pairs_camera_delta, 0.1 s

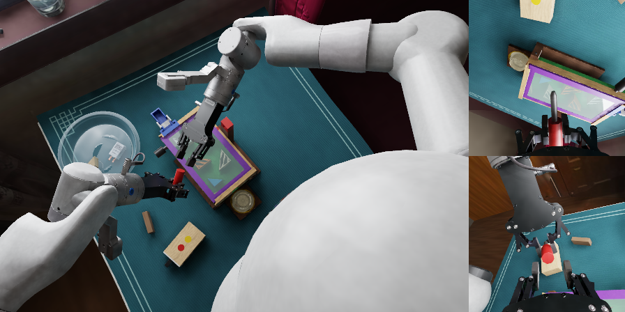R -105 -1 715, -47 88 12, -66 -43 61, 33. L -133 65 721, 41 3 91, -83 -41 39, 17. Camera 916, 0 -26 -97

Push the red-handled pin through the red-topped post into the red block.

R: position x=+0 y=+1 z=+0 rotation rx=+0.1 ry=-0.5 rz=-0.2 grip=-1 | L: position x=-1 y=-4 z=-2 rotation rx=+0.3 ry=+0.3 rz=+0.5 grip=-15
